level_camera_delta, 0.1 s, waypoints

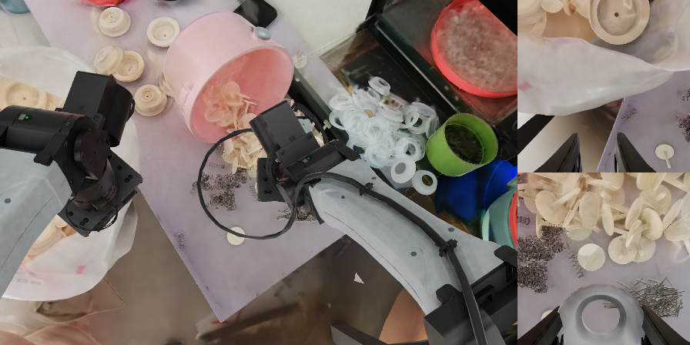R 36 659 171, -13 96 23, 99 13 4, 49. L -226 571 110, -21 98 -4, 61 16 78, 24. Camera 775, 0 96 27, 100 0 0

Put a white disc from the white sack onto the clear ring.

R479497480506503495490 L472501515500493500499
